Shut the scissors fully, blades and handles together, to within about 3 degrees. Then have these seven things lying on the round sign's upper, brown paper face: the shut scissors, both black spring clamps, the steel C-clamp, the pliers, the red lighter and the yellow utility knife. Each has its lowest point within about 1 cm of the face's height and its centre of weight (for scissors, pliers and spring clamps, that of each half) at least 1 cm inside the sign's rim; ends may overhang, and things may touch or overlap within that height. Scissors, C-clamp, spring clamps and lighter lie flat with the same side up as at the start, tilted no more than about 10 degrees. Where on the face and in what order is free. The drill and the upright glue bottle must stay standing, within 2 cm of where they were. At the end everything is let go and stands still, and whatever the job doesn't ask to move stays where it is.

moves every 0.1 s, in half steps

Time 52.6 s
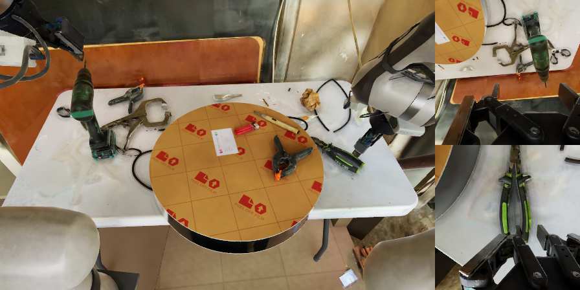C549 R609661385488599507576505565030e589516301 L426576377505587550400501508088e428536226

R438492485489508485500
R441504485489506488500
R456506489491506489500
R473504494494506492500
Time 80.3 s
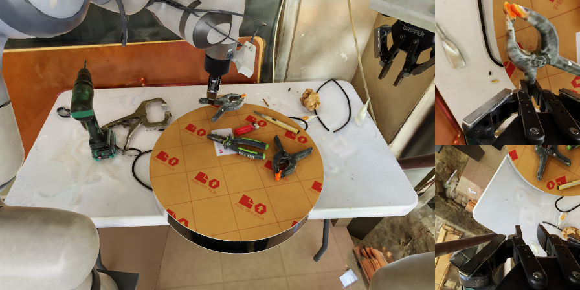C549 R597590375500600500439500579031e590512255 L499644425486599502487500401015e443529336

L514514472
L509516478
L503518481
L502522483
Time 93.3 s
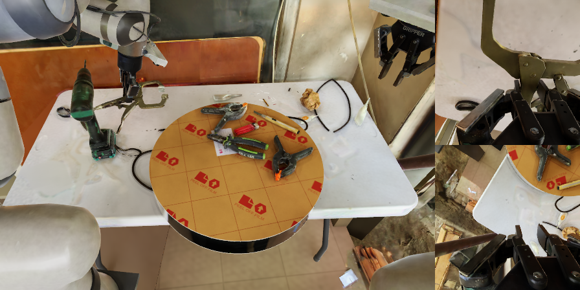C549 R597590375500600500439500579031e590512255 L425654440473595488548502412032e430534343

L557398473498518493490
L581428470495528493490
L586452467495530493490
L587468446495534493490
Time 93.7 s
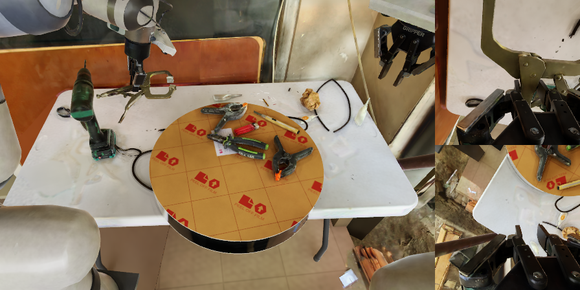C549 R597590375500600500439500579031e590512255 L435642440472596491538502407032e433530338

L580474429495536493490
L564474420497536494490
L559470411498538496490
L558466407500542497490
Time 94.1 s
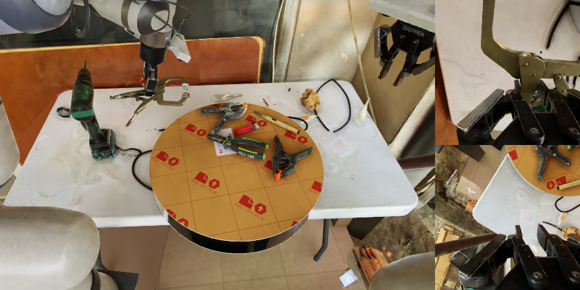C549 R597590375500600500439500579031e590512255 L446643435473596492525499403032e436527335

L553464408501540499490
L553464405503542500490
L552464404503542500490
L545468409503542500490
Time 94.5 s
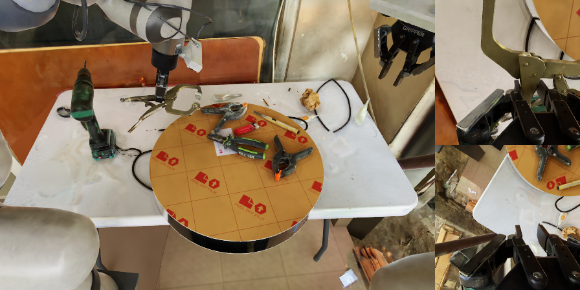C549 R597590375500600500439500579031e590512255 L458641424473596497504499400032e438521326

L544468407503542500490
L544468407504544501490
L539468409504542501490
L542468406503542503490
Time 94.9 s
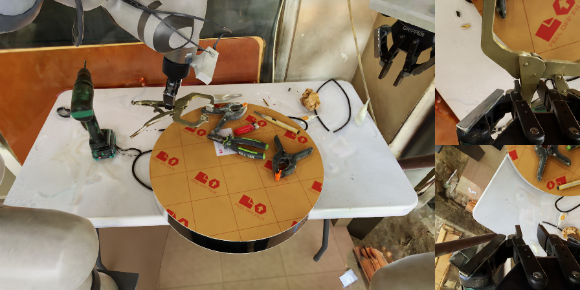C549 R597590375500600500439500579031e590512255 L468639414474596502486498401032e440517318

L542468406503542503490
L539470409504540501490
L541470410504540501490
L541470407504542501490
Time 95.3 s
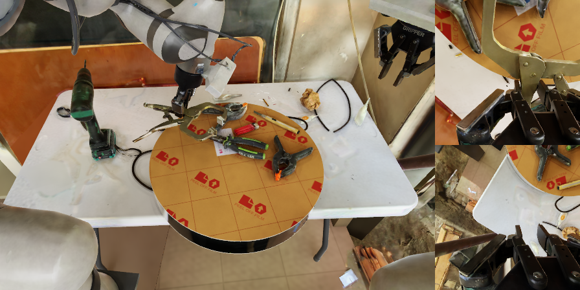C549 R597590375500600500439500579031e590512255 L476638405474596507470498405032e441515311

L538472410503540500490
L539472409503540500490
L541472407503540497490
L538472410503538497490
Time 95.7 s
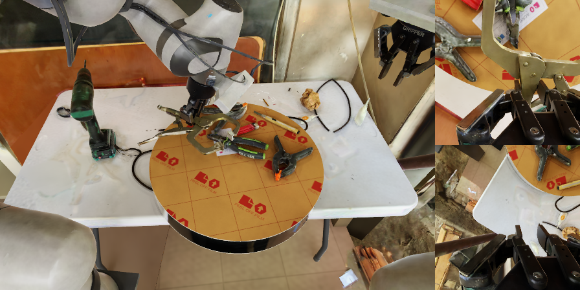C549 R597590375500600500439500579031e590512255 L487636393475596513450499414032e442513302

L539474409503538497490
L538474407501538499490
L537474412501538499490
L537478412503538497490
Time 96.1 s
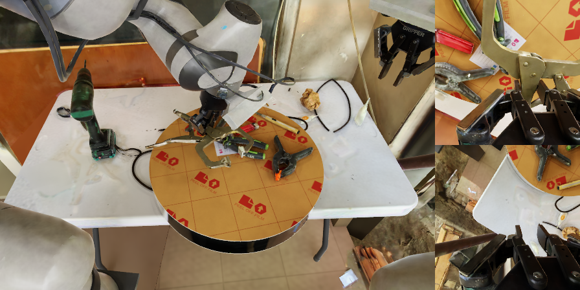C549 R597590375500600500439500579031e590512255 L495635384478596516436498423032e443511295

L538482413503538497490
L534486418503536497490
L534498418503536497490
L533510419503536497490
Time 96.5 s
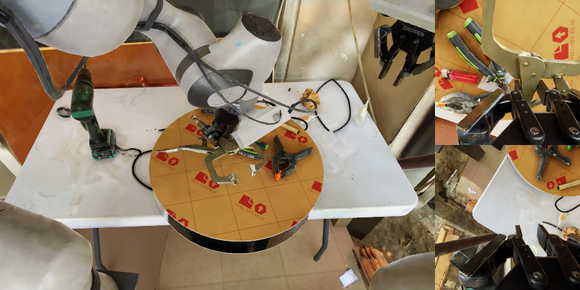C549 R597590375500600500439500579031e590512255 L506635372482596521422499437032e443511290

L532516423501536499490
L511510443501526499490
L501520460503518500490
L492528476503514500490
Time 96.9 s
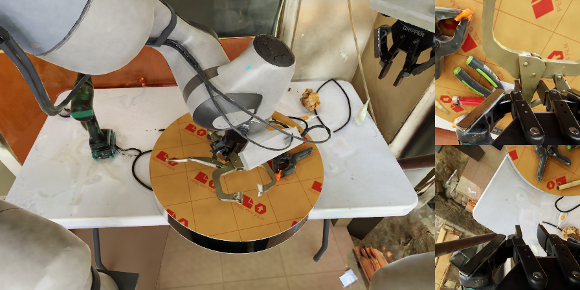C549 R597590375500600500439500579031e590512255 L512639364485596522415499447032e443511288

L488534484503512500490
L487538488503510500490
L490538491503508500490
L491532495
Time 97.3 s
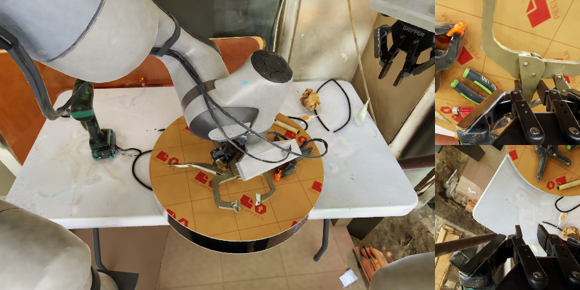C549 R597590375500600500439500579031e590512255 L513644361486596523412499452032e444511290

L489528498
L489524501
L486522504
L485522502
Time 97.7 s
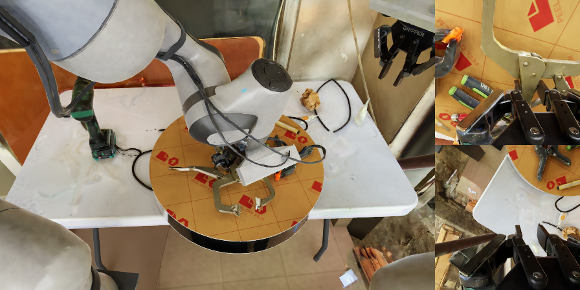C549 R597590375500600500439500579031e590512255 L513647361486596523412499453032e445512293

L485520502
L486516501
L487510499
L487506499
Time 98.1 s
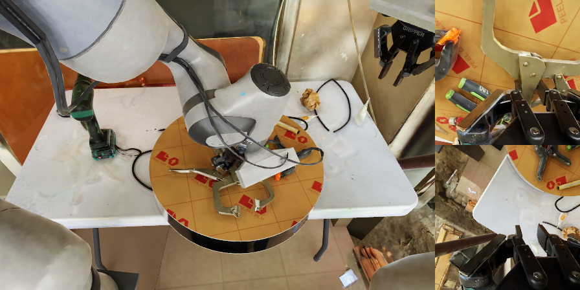C549 R597590375500600500439500579031e590512255 L513649361486596523412499452032e446512295

L486502501
L486500501
L486500501
L486500501
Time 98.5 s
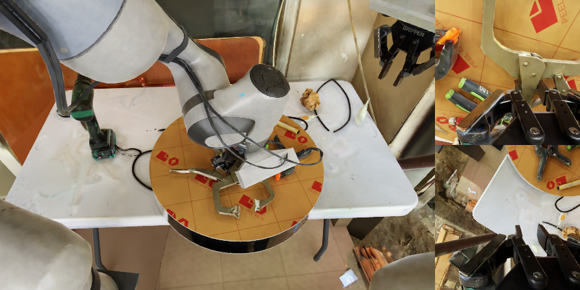C549 R597590375500600500439500579031e590512255 L513650361487596523412499452032e446512295

L487500499
L490496499
L493492499
L496490502
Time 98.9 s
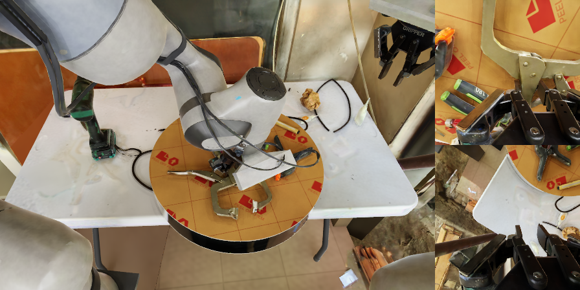C549 R597590375500600500439500579031e590512255 L512651361487596523412499452032e446512295

L496490502
L496490502
L497492500
L499496499
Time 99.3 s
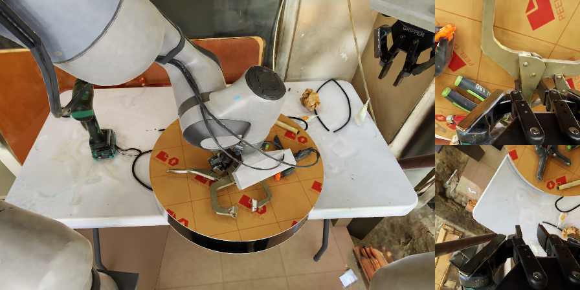C549 R597590375500600500439500579031e590512255 L511649361487596525412500452032e446512293

hold
hold
hold
hold
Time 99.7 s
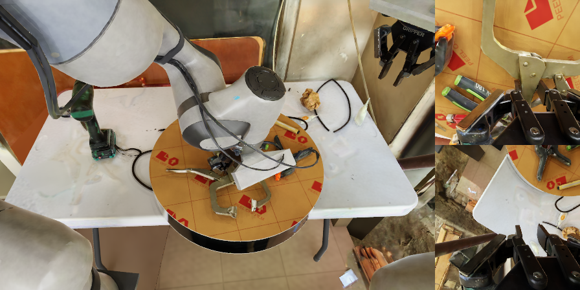C549 R597590375500600500439500579031e590512255 L511649361487596525412500452032e445512293

L501500499497500500514
L501500499497500500509
L501472499497500500509
L501444499497500500505
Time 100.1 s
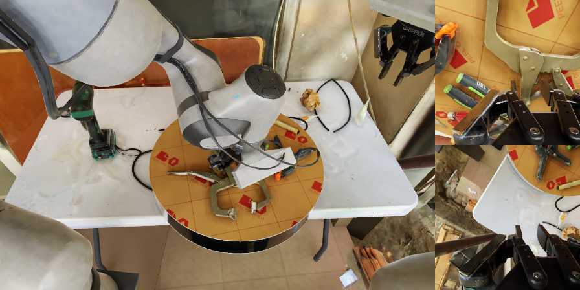C549 R597590375500600500439500579031e590512255 L511647362487596525413501452041e444511291

L483408506496512502500
L462382515496524502500
L436390529496538502500
L417406535494548500500
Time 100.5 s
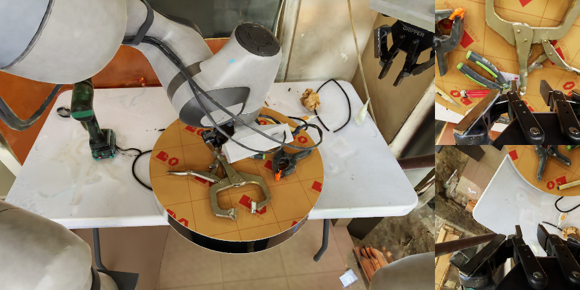C549 R597590375500600500439500579031e590512255 L507630367490596527407501462041e438511278

L407442534492552500500
L407470529489552501500
L430496515489542501500
L437502516489542501500
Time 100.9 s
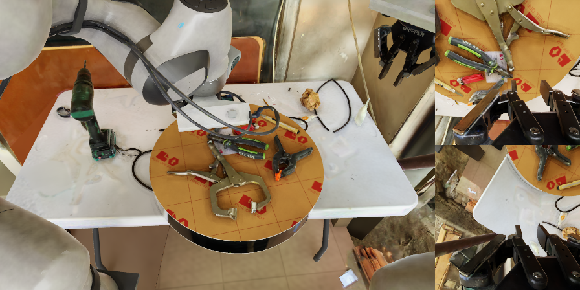C549 R598590375500600500439500579031e590512255 L494621374495596528401499484041e430512269

L442502520489546498500
L453504517489538498500
L447500522490540496500
L442498526491544498500
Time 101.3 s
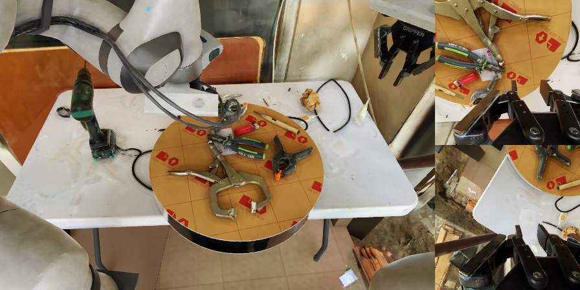C549 R598590375500600500439500579031e590512255 L485618379500596526400499504041e426512268

L453502519491538498500
L446500521491540498505
L443498524490544499505
L454500518490540499505
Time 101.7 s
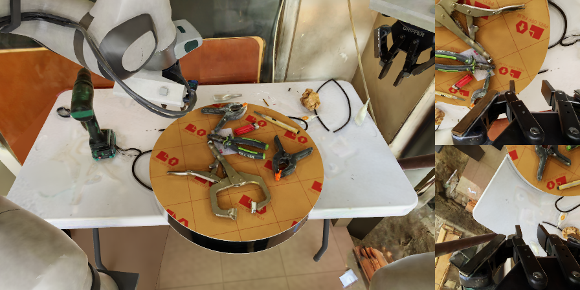C549 R598590375500600500439500579031e590512255 L477615384504597525402498521045e422512268

L447498522490540499500
L443492527489544501500
L454494524489538501500
L449492529489540501500
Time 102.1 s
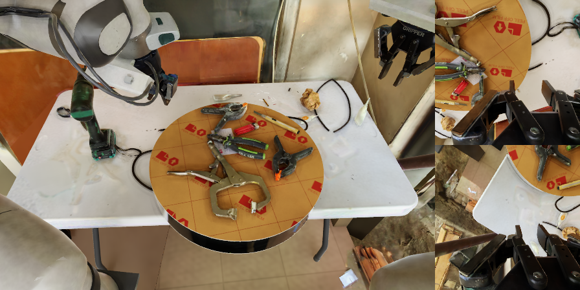C549 R598590375500600500439500579031e590512255 L467613388508597523408498539046e418513269

L445492534489544501500
L455496529490540499500
L447496535490540499505
L441498538489544501505
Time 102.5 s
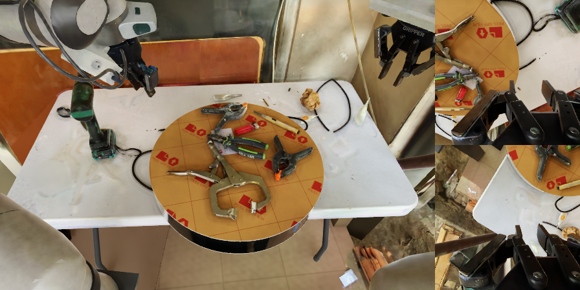C549 R598590375500600500439500579031e590512255 L457609393512597520419498558048e415513270

L452502535489538501500
L447504541490540502500
L441506547489544503500
L451512545489538503500
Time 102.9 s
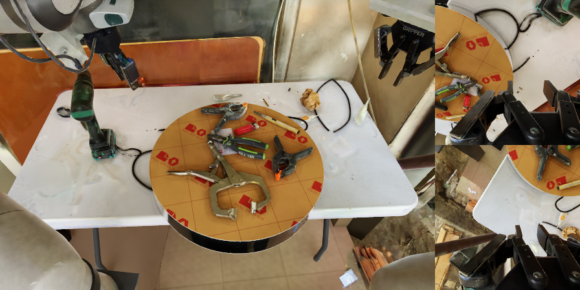C549 R598590375500600500439500579031e590512255 L447605396515597517432498573051e412513272

L442512552487540505500
L436512558489544506500
L446516554489538506500
L438514557490540508505
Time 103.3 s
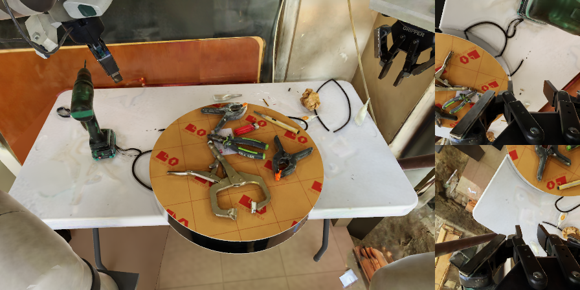C549 R598590375500600500439500579031e590512255 L438603401517598513447498585051e412513277

L434514559490542508505
L442516552492538506505
L433516556492540506500
L428516559492542506500
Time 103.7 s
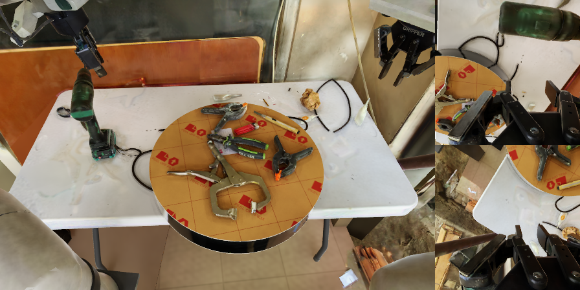C549 R598590375500600500439500579031e590512255 L428602406518598510465497594056e413512282

L436516553490538508500
L429516557490538508500
L425514559492542509500
L433516556492538509500
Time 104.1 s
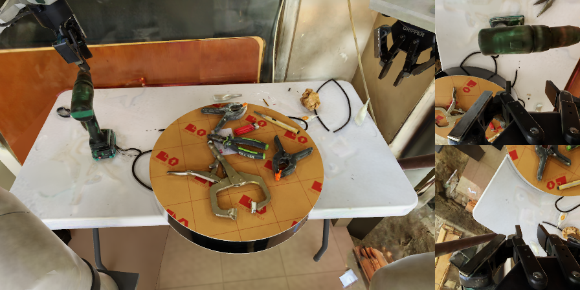C549 R598590375500600500439500579031e590512255 L418601411519598506484497599056e416512290

L425516559492540509506
L421518561492542509506
L428518556492538509506
L418520558493540510500
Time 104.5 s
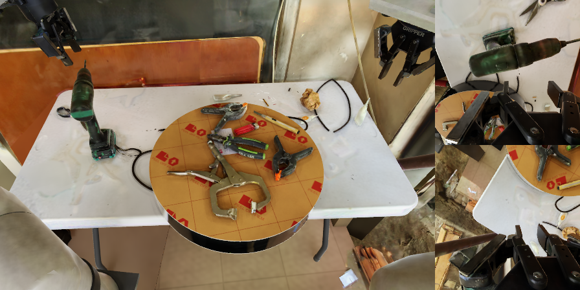C549 R598590375500600500439500579031e590512255 L408600416520598503503497600062e421512299

L412520558493542510500
L418520555493538510500
L409524555492540512505
L407526558492542512505
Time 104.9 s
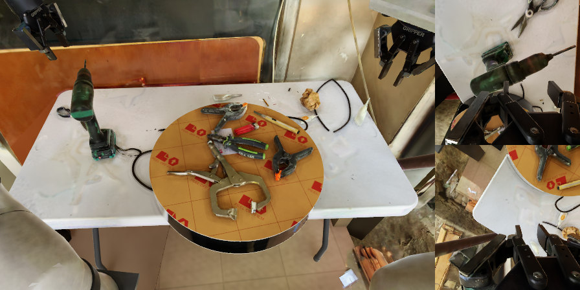C549 R598590375500600500439500579031e590512255 L399599420519598500519496598062e426513308

L418528555493538510500
L415536558493540510500
L415546558492544509500
L428548553492540506500
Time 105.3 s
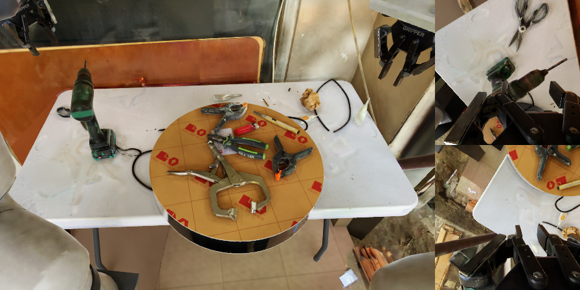C549 R598590375500600500439500579031e590512255 L386599426515599498540496591067e429518321

L426562552492540506500
L426576555492544506500
L436576550492540506500
L444594547493536505507e473564586
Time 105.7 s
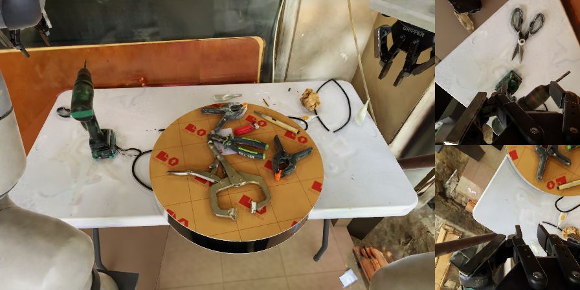C549 R598590375500600500439500579031e590512255 L377604431513599495557497582067e427524330

L454608542492534503507e458558573
L457620539493534502506
L456604528493528505500
L461608522493524505500
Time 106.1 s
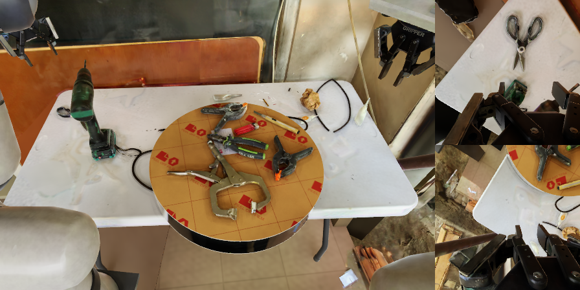C549 R598590375500600500439500579031e590512255 L374615435512599493567497574073e421527335

L467616519493522505500
L473630518493524505500
L478622515493520502500
L485632511494518500500
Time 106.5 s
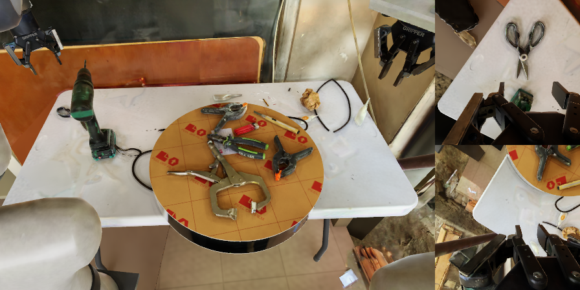C549 R598590375500600500439500579031e590512255 L372624438509599492573499568073e414530337

L486638506493518499500
L490646505493520499500
L493630502493516499500
L502632504494512497500
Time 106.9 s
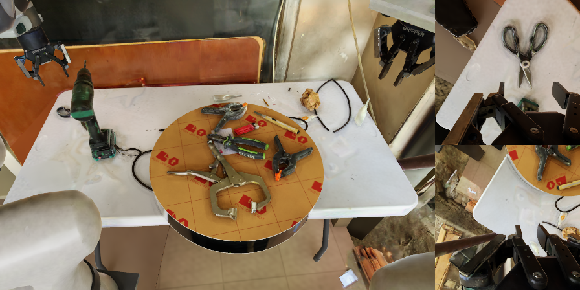C549 R598590375500600500439500579031e590512255 L372636439508599491577499564073e410534339

L506630503496510499500
L510628501496508499500e459548530
L511622497493508499500e455548526
L508606497494504497500
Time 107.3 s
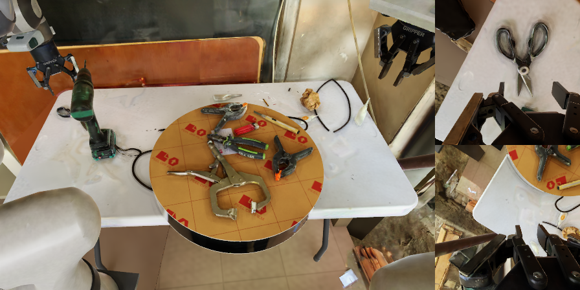C549 R598590375500600500439500579031e590512255 L375647441508599491579500561073e407537341

L501596496494502497500
L495590493
L497586492493500499500e458540516
L500582492494500497500e455540514
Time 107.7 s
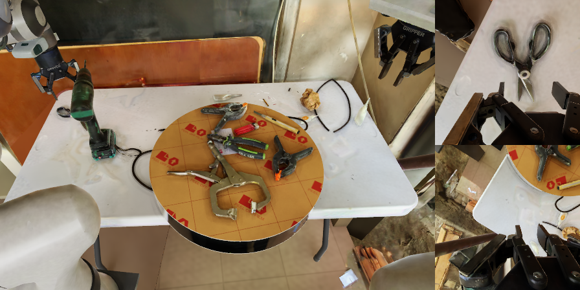C549 R598590375500600500439500579031e590512255 L375652441507599490580500560073e404539342

L501580493
L497580492
L497582492
L500580492e461540513
